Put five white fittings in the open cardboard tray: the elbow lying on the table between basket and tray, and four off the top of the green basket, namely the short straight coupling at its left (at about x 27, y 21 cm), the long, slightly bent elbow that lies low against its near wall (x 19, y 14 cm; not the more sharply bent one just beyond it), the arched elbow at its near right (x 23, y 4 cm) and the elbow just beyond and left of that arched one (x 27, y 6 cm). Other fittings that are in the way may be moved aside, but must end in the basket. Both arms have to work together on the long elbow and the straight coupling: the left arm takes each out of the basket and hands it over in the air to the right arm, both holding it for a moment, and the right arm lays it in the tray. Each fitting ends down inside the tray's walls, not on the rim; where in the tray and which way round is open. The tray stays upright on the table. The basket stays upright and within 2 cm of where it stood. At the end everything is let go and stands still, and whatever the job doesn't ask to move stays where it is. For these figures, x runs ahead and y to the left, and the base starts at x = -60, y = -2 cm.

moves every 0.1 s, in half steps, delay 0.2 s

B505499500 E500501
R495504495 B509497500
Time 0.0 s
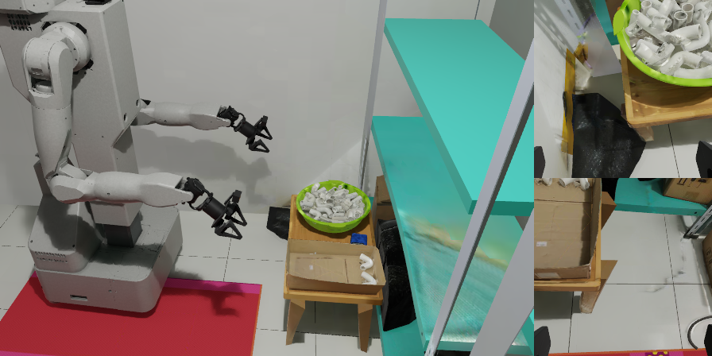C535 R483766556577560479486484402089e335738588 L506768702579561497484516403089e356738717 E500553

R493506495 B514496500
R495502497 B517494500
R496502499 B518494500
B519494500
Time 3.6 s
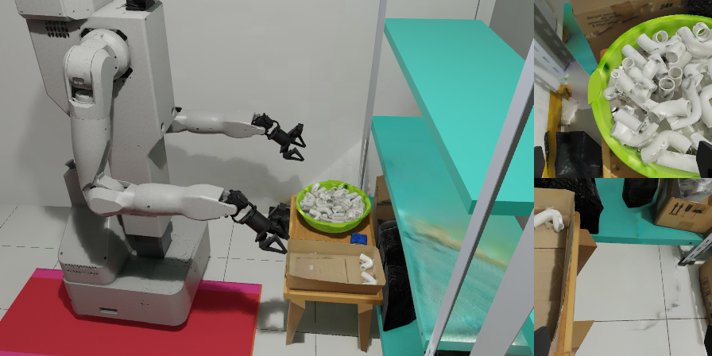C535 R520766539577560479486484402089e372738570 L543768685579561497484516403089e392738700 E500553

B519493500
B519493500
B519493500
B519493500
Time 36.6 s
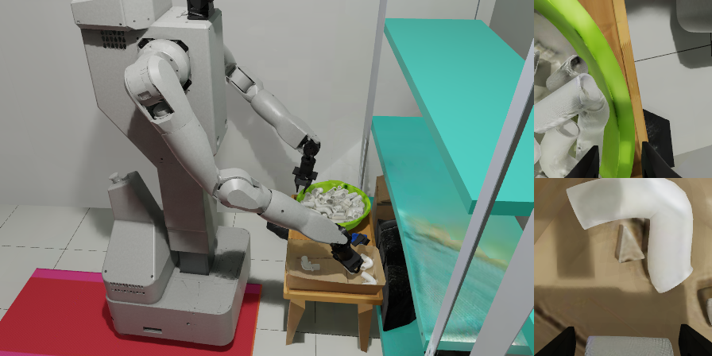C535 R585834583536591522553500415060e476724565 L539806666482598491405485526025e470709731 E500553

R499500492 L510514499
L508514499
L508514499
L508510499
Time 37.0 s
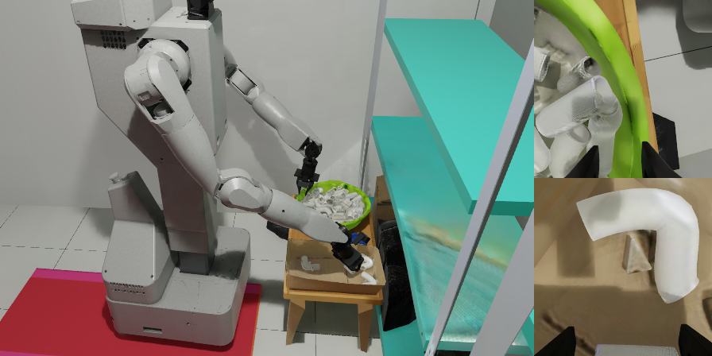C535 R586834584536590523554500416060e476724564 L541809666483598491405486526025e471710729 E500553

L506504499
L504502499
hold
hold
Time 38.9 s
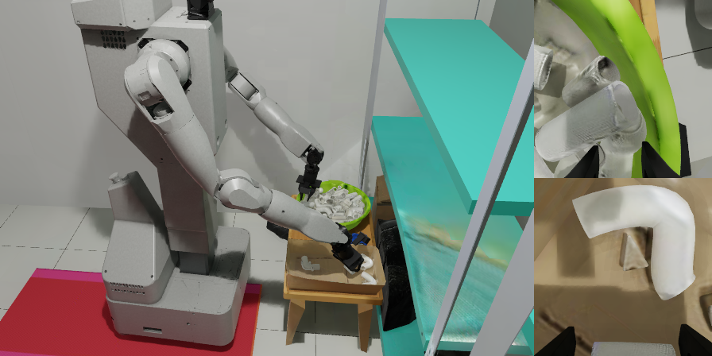C535 R586834583536590523553500415060e476724564 L543817666483598490405486528025e473713725 E500553

L500500500
L500500500
L498502500
L496504503
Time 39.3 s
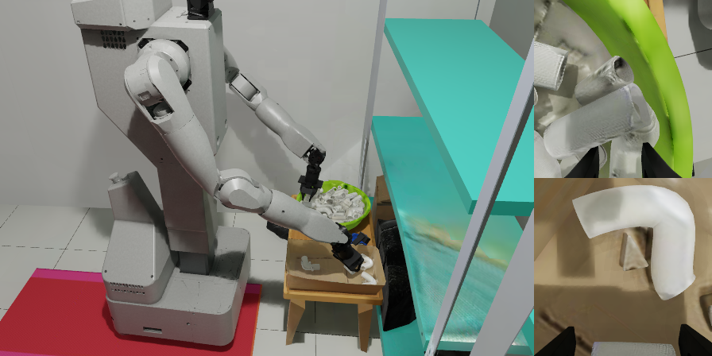C535 R586834583536590523553500415060e476724564 L545817665483598489405487528025e474713724 E500553

L497502505
L496500503
L490500503500498502500
L484500504503498504500
L486508504
L494512501
L498512500
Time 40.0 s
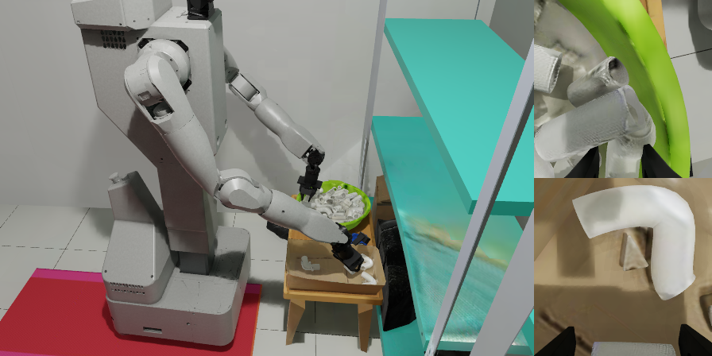C535 R586834583536590523553500415060e476724564 L544818665483598490405487527025e473714724 E500553

L498512498
L497514494
L497512494
L495514495
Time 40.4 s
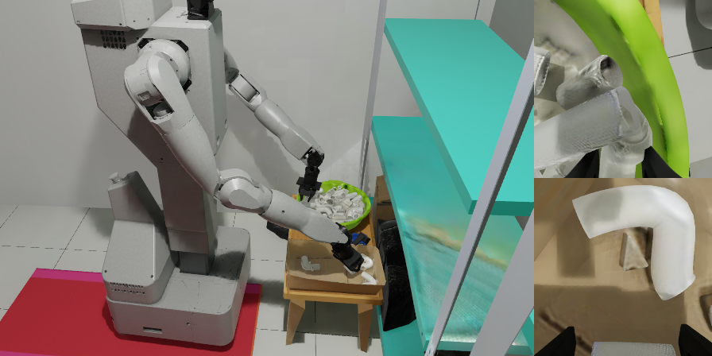C535 R586834583536590523553500415060e476724564 L543820666482598491405485527025e473714723 E500553

L495514497
L495512497
L497508496
L497508496
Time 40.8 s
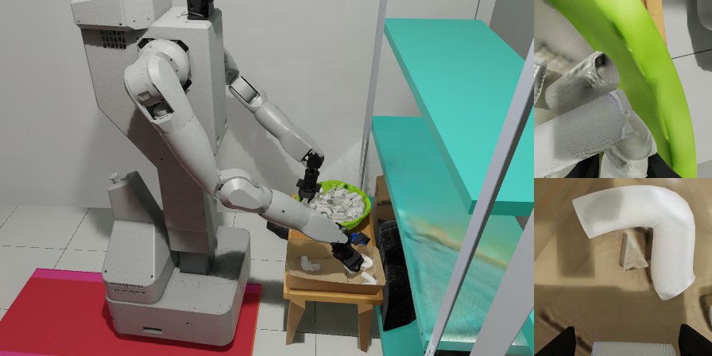C535 R586834583536590523553500415060e476724564 L543822666482598491405485527025e473715722 E500553

L497508496
L500500500
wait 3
R500474502 L500502500500500500476
R501450504 L500502500500500500476
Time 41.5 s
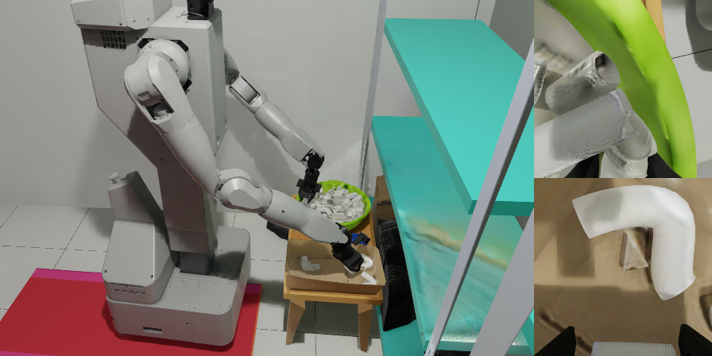C535 R586834583536590523553500415060e475724563 L543822666482598491405485527025e473715721 E500553

R505428503 L500500500500500500480
R492432499 L500500500500500500480
R490434497 L500500500500500500480
R491462495
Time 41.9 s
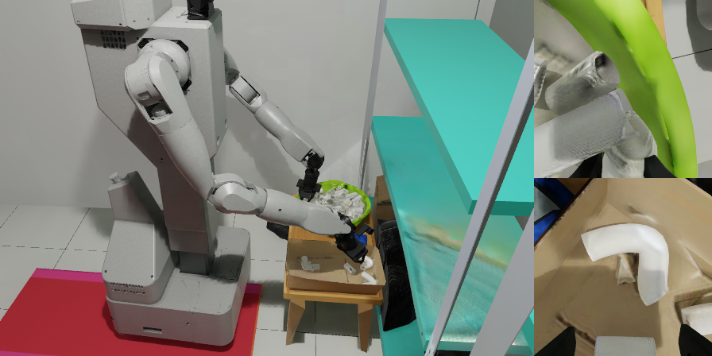C535 R588822584537590522553499415060e470727561 L543822666482598491405485527021e473715721 E500553

R497456496 L500486498
R494444501 L499472496
R498426500 L501464496500500498490
R500452498 L502472500
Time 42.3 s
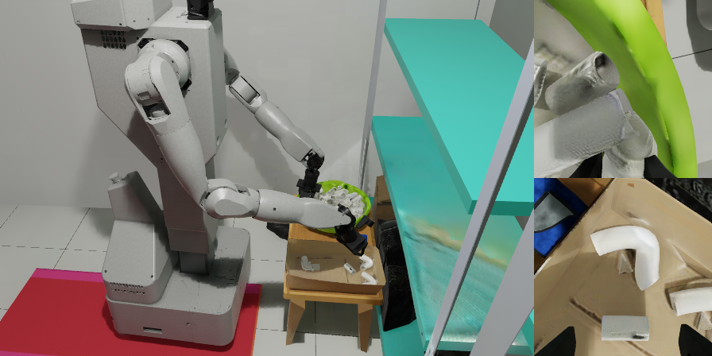C535 R587812583537590522553499415060e465730557 L543821665482598490405485527021e473715722 E500553

R497484496 L499460506
R494506499 L498446502
R494508499 L498448502
R496506499 L502456502
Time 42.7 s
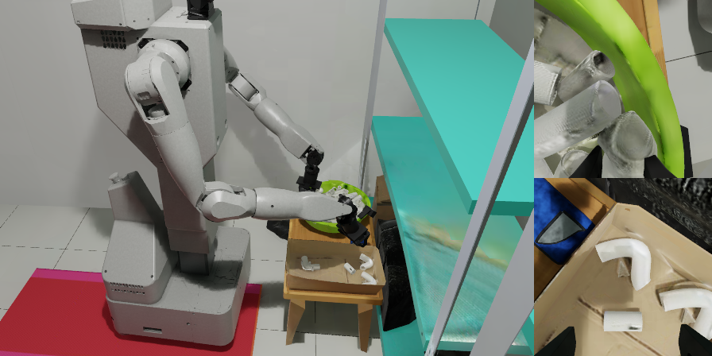C535 R588803583538590522553499415060e462731555 L543815663484598490405487528021e473713724 E500553

R498502500 L500462502
L500464502
L500468502
L500474502
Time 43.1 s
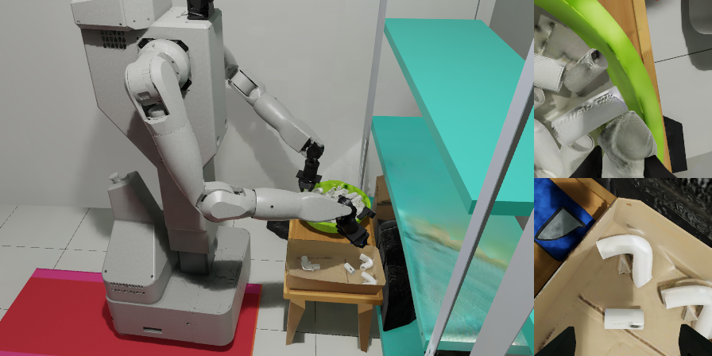C535 R587803583537590522553499415060e462731555 L543808663484598490405487528021e473710728 E500553

L500478502
L501478504
L503476504
L503476504
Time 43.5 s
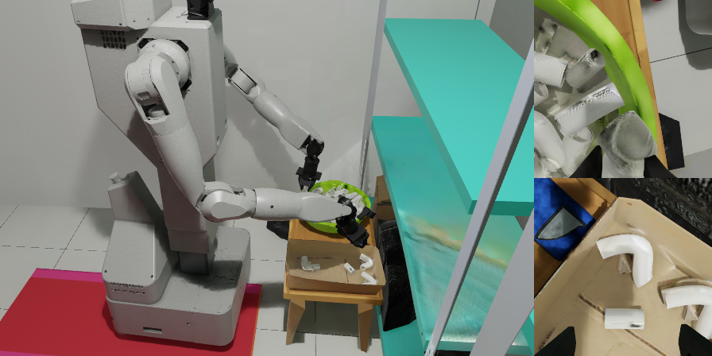C535 R587803583537590522553499415060e462731555 L543804663484598490405487528021e473709730 E500553

L503482504
L502488502
Re495502509 L500492502
Re495502509 L500492502
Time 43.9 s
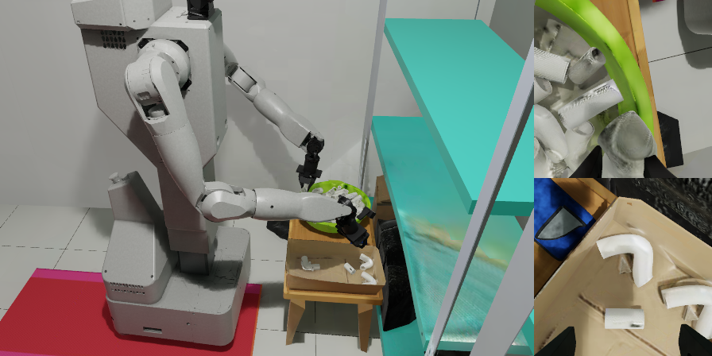C535 R587804583537590522553499415060e462731555 L543802663484598490405487528021e473708731 E500553

R499500504 L500492502
R501498504 L500492502
R503496504 L503494504
R502496502 L502496502
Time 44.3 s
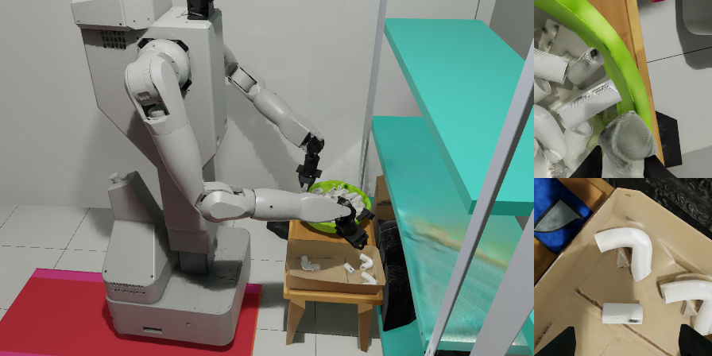C535 R586805582536591521553499415060e462731555 L543801663483598490405487528021e473708731 E500553

hold
hold
hold
hold
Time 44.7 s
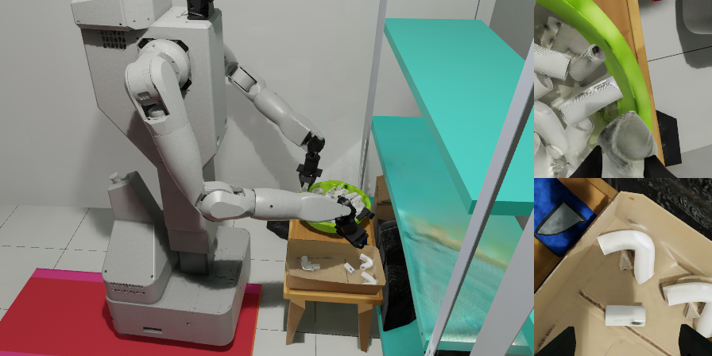C535 R586804583536591522553499415060e462731556 L543801663483598490405486527021e473708731 E500553

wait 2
R486496504512512496500 L509498477494490503490
R473492506523522493500 L519496453489480508490
R458498514529524492500 L527494435487476510490
R451504523529522494500 L526496426486478512490
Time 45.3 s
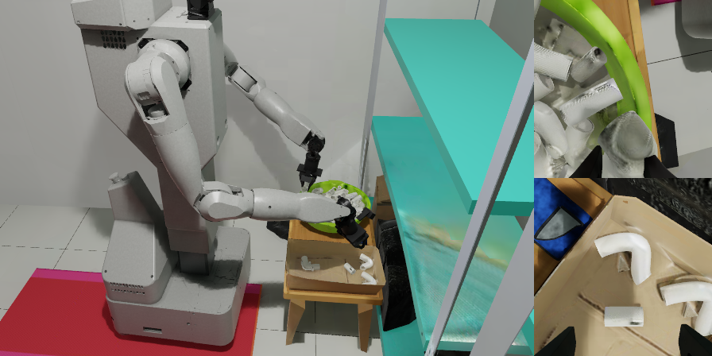C535 R587802582540588524549502413060e459732557 L544800662482598488404485523021e473709730 E500553

R455500523527524492500 L524496428486478512490
R463492523529524492500 L526496430486476512490
R465490521529524492486 L527496436488476512490
R464492517529524492486e437506529 L525496432485476510490
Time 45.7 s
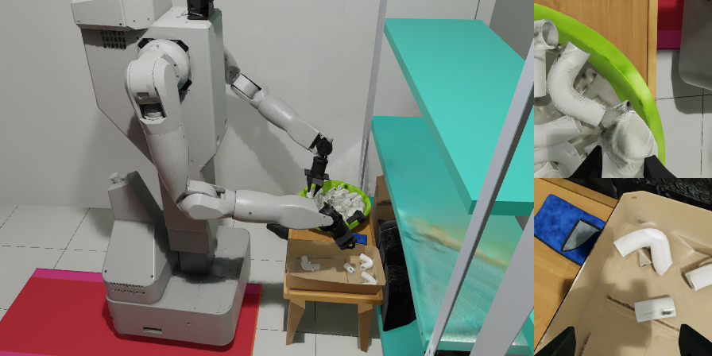C535 R578802584549580533534517407060e445736565 L549799649477594476403479509021e476714721 E500553

R462492518527524490492e437506523 L524496430485478510490
R460494516527524492500 L523498432486478512490
R459496510527524492500 L525498432488476512490
R464492515529526492500e441498529 L524496430488476512490
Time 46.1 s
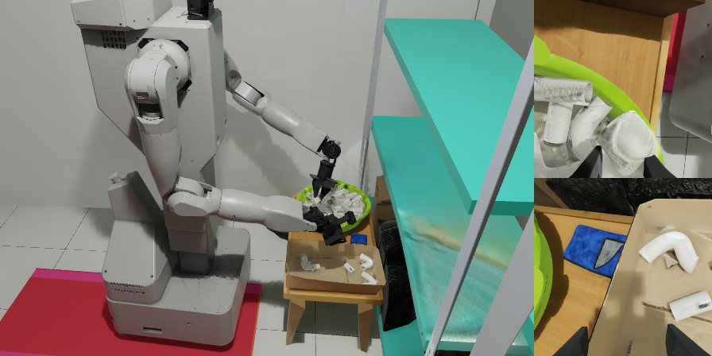C535 R573800587561569539520535408045e434737572 L554798638475589463404471495021e479719712 E500553

R465490521529524492500e442498516 L526496430485476510490
R476494516516512496500e463500495 L516498455491486505490e505514461
R475498506514514496500 L514498456491486507490
R483498496510510497500e474502488 L506502471495492507490e502508473
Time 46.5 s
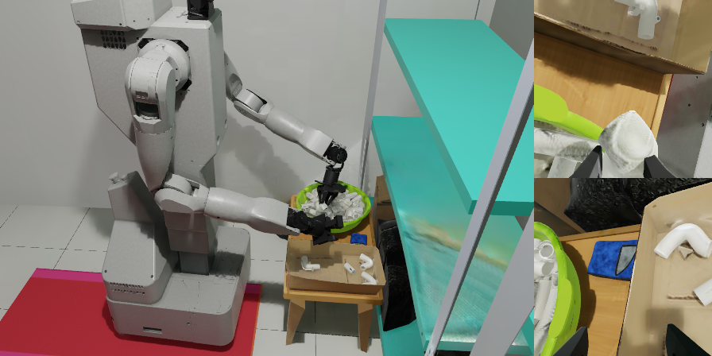C535 R566798589571558540506552415045e424737577 L559797626475584451409463482021e480722702 E500553

R483490507517514493500e467500495 L513500464493486507490
R487496506510510497500e475502483 L510498470495490505490e503506475
R488504500e482502474 L503498477496496503490e502504484
R482500501510510497500 L508500471495492505490
